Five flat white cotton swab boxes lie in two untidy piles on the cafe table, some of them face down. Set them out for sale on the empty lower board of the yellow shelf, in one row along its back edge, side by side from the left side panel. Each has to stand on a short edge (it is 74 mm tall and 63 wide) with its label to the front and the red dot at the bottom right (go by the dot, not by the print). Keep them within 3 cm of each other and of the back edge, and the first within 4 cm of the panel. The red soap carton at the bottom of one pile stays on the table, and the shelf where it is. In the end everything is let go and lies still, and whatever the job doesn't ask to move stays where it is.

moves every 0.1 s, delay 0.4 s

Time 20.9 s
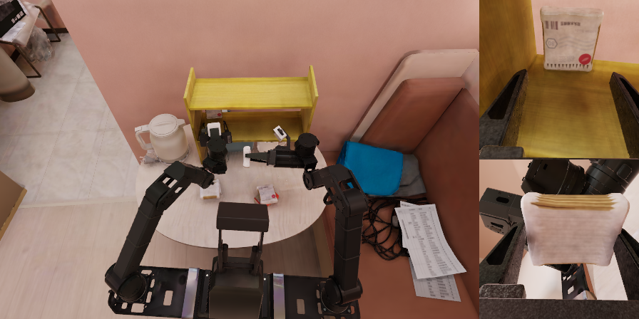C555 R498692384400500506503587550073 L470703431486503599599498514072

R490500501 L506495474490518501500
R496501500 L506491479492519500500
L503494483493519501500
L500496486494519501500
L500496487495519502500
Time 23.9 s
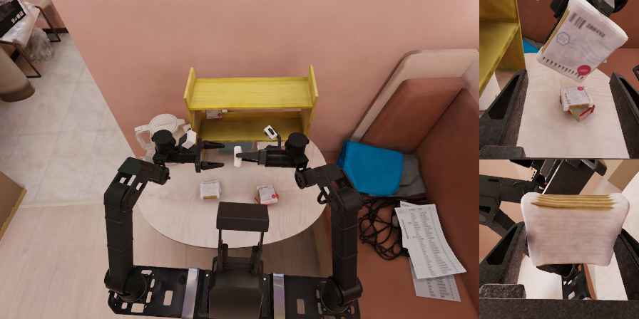C555 R492692385400500505503587549073 L482693387600504501501498400072

L500498501
L500497501
L500498500
hold
hold
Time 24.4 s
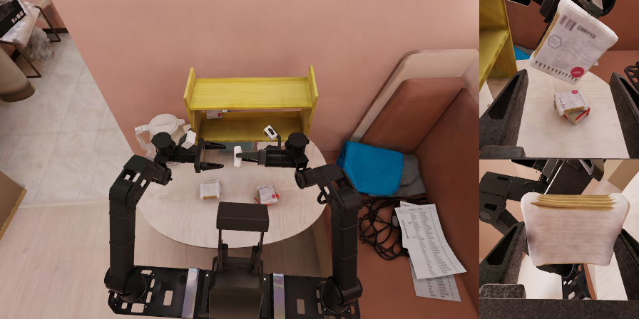C555 R492692385400500505503587549073 L483694386600501494494499400072

hold
R500500500477500501490 L507499499505499501514
R500500500453500501490 L514498498509498502514
R500500500469500501490 L517496497508499502509
R501500500493500500490 L516496496507500502500
L514498499504500501500
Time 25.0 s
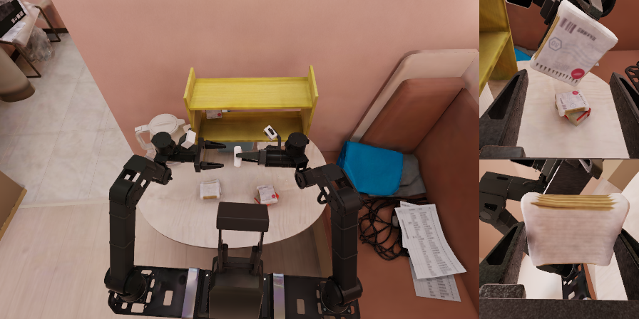C555 R492692385400500505502590543073 L483693387600501495495502400075

L513499499
L512500500
L508501500
L507502500
L508502500
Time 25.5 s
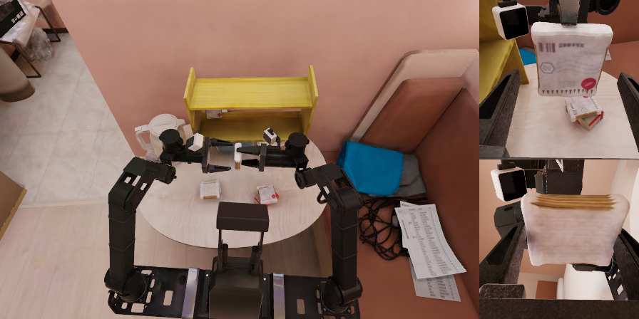C555 R492692385400500505501599511073 L489692386600504497496513401086

L510502500
L510502500
L506502500
L503501500
hold
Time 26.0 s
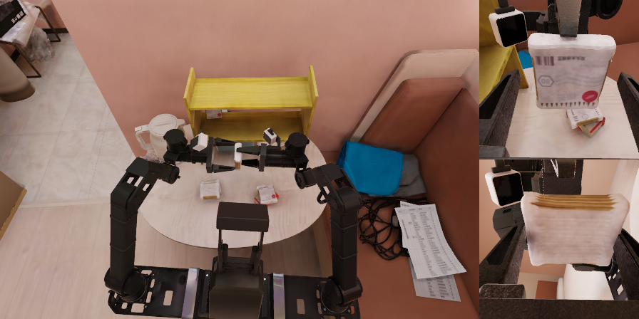C555 R492692385400500505501599511073 L492692385600503496496513401086

L502501501
hold
hold
hold
hold
hold
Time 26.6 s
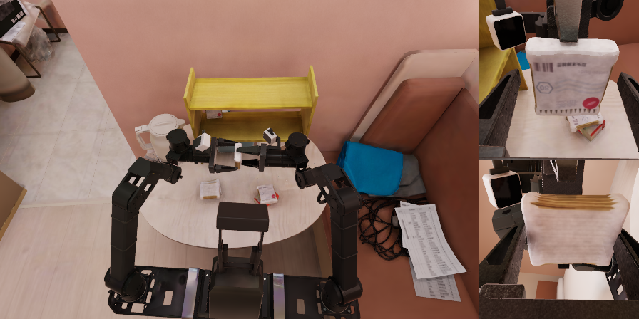C555 R492692385400500505501599511073 L494692385600503496496513401086

hold
L500500500500500500460
L500500500500500500460
L500500500500500500460
L499500500500499500460
L499500500500499500460
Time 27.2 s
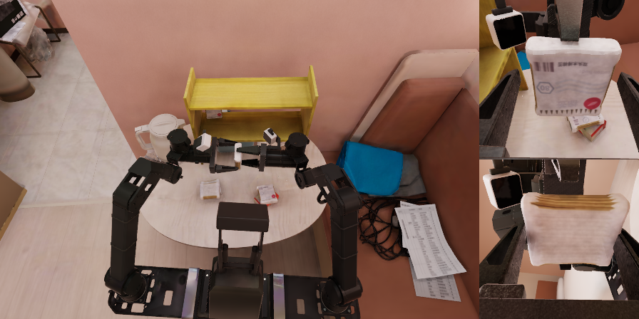C555 R492692385400500505501599511073 L494692385600504496496513401080

L499500500500499500460
hold
hold
hold
hold
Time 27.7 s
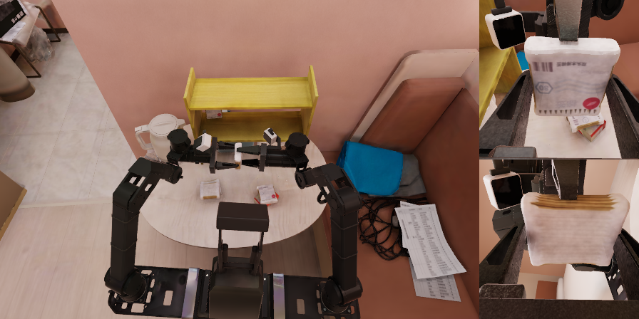C555 R492692385400500505501599511073 L495692385600504496496513401063

hold
hold
R500500500500500500522
R500500500500500500522
R500500500500500500519
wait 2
